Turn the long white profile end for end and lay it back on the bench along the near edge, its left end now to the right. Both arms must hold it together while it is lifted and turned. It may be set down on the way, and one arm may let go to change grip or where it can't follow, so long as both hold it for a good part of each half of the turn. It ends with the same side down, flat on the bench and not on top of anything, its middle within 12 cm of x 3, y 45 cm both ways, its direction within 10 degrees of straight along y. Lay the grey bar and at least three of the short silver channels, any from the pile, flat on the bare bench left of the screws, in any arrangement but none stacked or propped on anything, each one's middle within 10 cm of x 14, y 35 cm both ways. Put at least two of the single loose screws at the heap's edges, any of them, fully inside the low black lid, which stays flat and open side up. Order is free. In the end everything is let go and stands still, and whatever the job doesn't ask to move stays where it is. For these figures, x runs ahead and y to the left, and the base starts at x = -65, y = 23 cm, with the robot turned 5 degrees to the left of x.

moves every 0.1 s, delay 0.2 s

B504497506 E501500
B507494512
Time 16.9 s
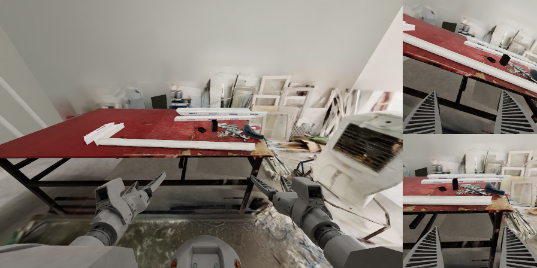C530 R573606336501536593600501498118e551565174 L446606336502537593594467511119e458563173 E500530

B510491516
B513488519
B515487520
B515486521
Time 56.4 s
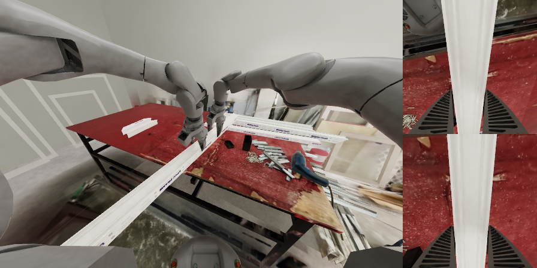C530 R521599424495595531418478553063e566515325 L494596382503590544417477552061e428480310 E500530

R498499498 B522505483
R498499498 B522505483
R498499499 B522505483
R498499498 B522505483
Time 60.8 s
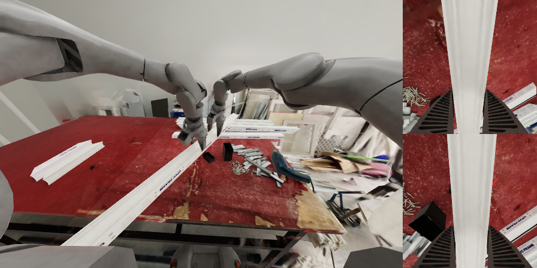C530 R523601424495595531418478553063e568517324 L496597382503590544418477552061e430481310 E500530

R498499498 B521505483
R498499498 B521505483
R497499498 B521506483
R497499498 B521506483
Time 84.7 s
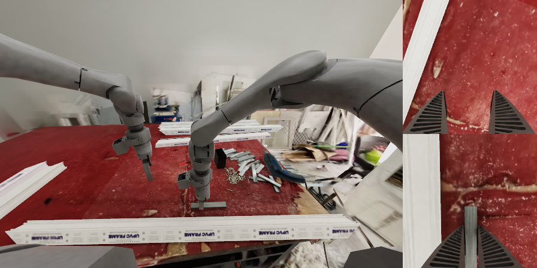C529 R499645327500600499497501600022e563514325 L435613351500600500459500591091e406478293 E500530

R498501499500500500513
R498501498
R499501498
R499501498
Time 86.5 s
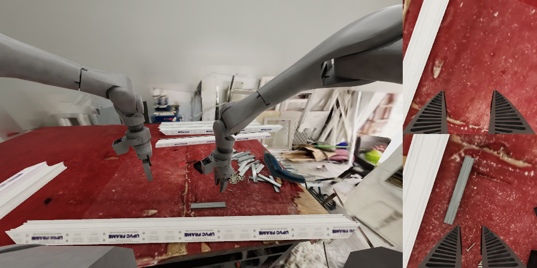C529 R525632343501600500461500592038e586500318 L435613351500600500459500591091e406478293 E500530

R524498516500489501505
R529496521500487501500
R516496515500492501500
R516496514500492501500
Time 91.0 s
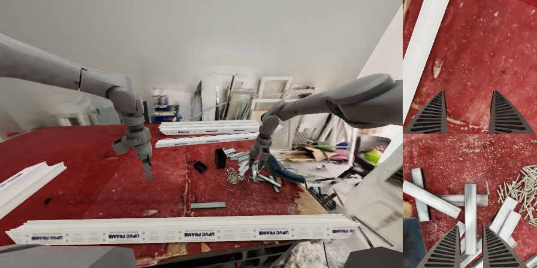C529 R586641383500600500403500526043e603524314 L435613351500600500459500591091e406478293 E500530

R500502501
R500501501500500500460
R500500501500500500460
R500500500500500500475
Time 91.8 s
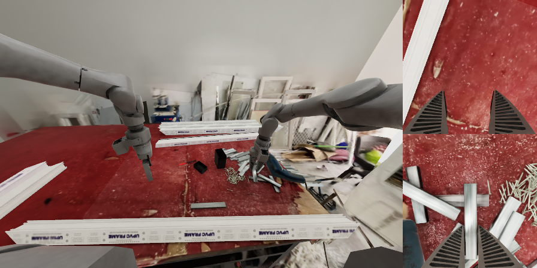C529 R586644383500600500403500526022e603526314 L435613351500600500459500591091e406478293 E500530

R500494499
R500482500
R500472500
R501467500
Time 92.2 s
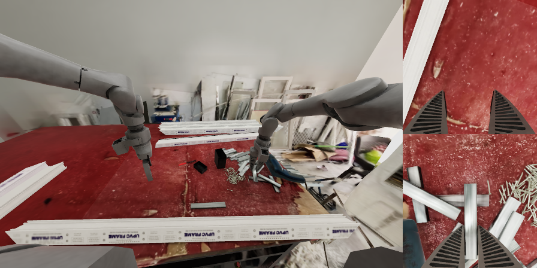C529 R586643383500600500403500525022e603525314 L435613351500600500459500591091e406478293 E500530

R501467500
R501478500e506493495
R501491500e505500496
R501500497
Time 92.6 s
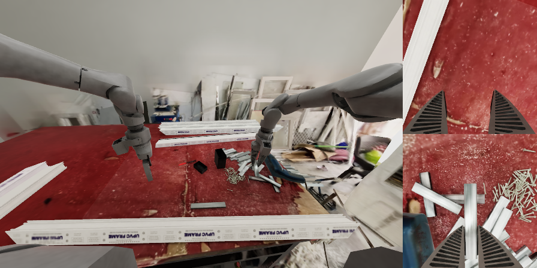C529 R586632383500600500403500526022e604519313 L435613351500600500459500591091e406478293 E500530

R502502497
R501500499
hold
R486500495
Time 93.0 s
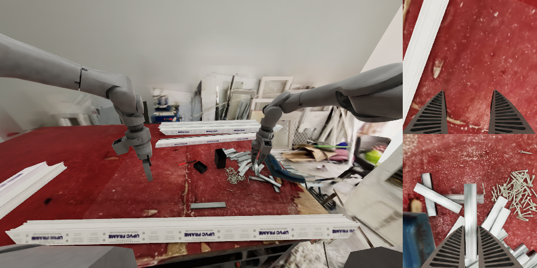C529 R586631383500600500403500526022e605519313 L435613351500600500459500591091e406478293 E500530

R472500491
R476499493
R477499493501499500490
R471499491
R465499489
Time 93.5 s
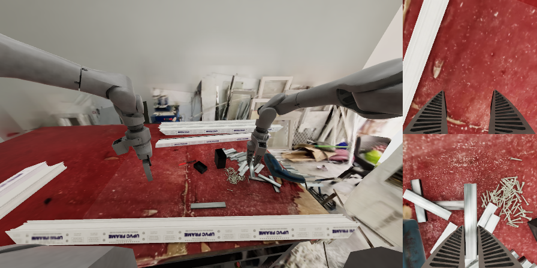C529 R577631380500600500403500525022e605517313 L435613351500600500459500591091e406478293 E500530

R478499493
R477499493e497501502
R471499491500499500490e495501503
R464502487
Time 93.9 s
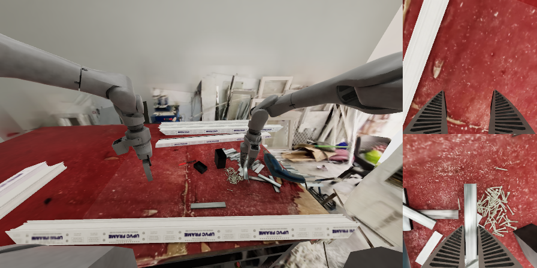C529 R567631377500600501403500524022e604515313 L435613351500600500459500591091e406478293 E500530

R477501490
R475500491
R470500490
R463499489500499500490
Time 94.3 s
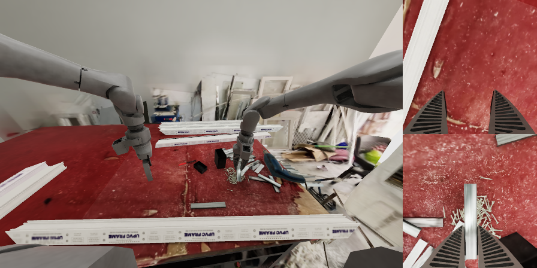C529 R556632374500600500403500523022e602514314 L435613351500600500459500591091e406478293 E500530

R476499492
R476499492e491504505
R470500490500499499490e488505506
R464503486
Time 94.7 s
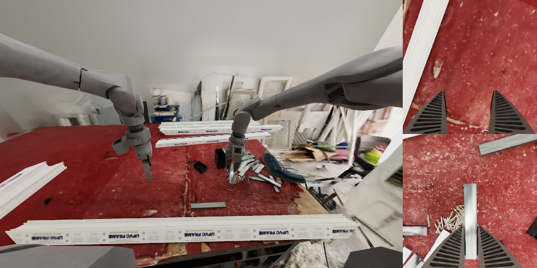C529 R545632371499600500402499522022e598513316 L435613351500600500459500591091e406478293 E500530

R476503489
R476502490
R471501488
R464501486499499500490
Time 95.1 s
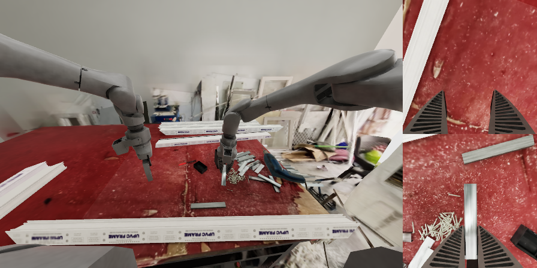C529 R533632368500600501402500521022e593515319 L435613351500600500459500591091e406478293 E500530

R477502489
R477502490
R471501489
R464501487500499500490
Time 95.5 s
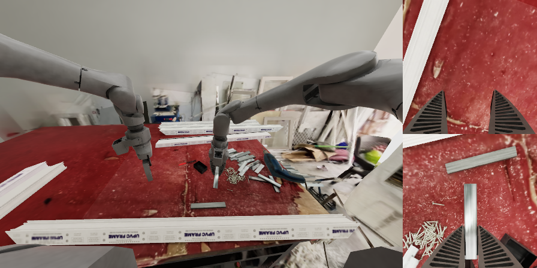C529 R521632364500600500402500520022e587515322 L435613351500600500459500591091e406478293 E500530

R477502490
R477503490
R471503488
R465504487499499499490
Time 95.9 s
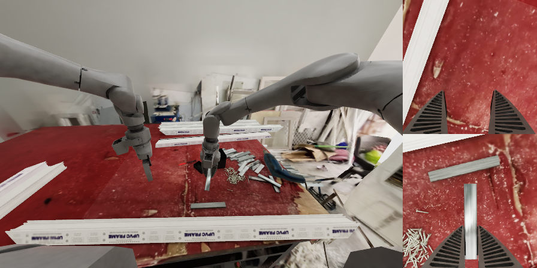C529 R511632362499600501402499519022e580515323 L435613351500600500459500591091e406478293 E500530

R478504491
R483514493
R482524493e480511501
R483522493e482509501
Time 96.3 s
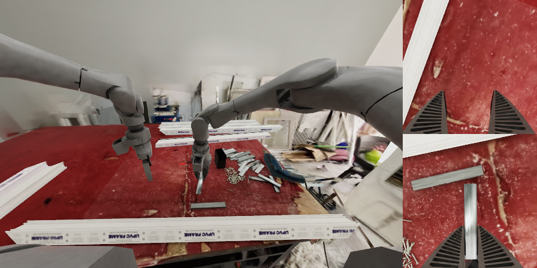C529 R499634358500600500402500518022e571518325 L435613351500600500459500591091e406478293 E500530

R492520495
R498521498
R501516499
R501508500
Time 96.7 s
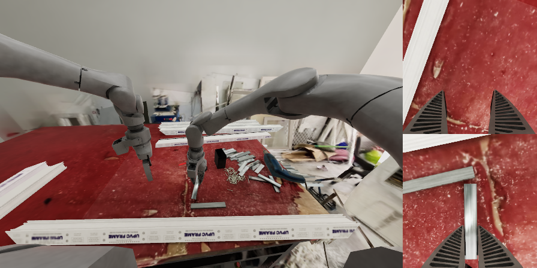C529 R494641356500600500402500518022e565522326 L435613351500600500459500591091e406478293 E500530

R502503501501500500514
R502502501501500500514
R503501500500500499513
R503500501
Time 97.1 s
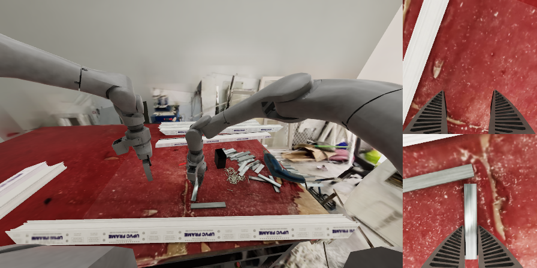C529 R493645356500600500402500517027e564524326 L435613351500600500459500591091e406478293 E500530

R503500500
R503500499
R503500499
R505484499
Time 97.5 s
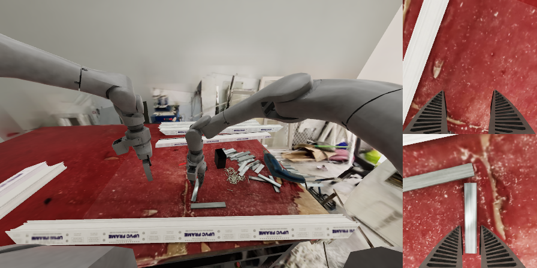C529 R493645356500600500402500517033e565524326 L435613351500600500459500591091e406478293 E500530

R506467499
R521461503500494501500
R539466505500489501500
R545480507501489500506
R540490506501490500506
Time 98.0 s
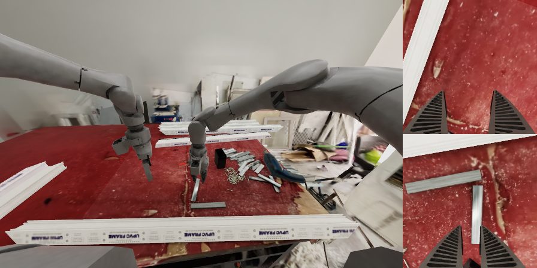C529 R499635356500600499401500512033e570517325 L435613351500600500459500591091e406478293 E500530

R538496504500491500500
R526497502500494501500
R525497502500494501500
R531497502500491500500
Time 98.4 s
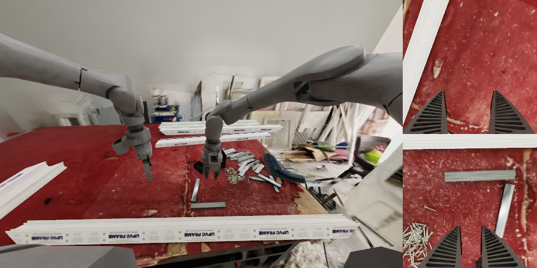C529 R515632358501600500400501498038e582512323 L435613351500600500459500591091e406478293 E500530

R538497503500490500500e527504491
R525498502500494500500e521505493
R525500500499495501505
R531499501500492500505
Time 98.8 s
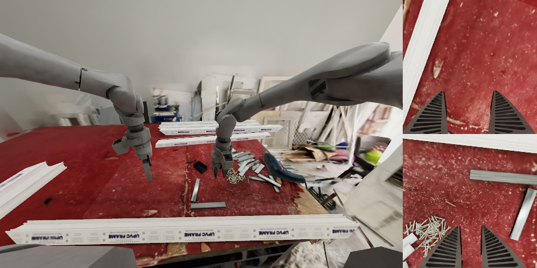C529 R527631359501600501401501486038e590512320 L435613351500600500459500591091e406478293 E500530

R538499502500490500500
R525498501500493501500
R526498501499494501500
R532497503500492500500
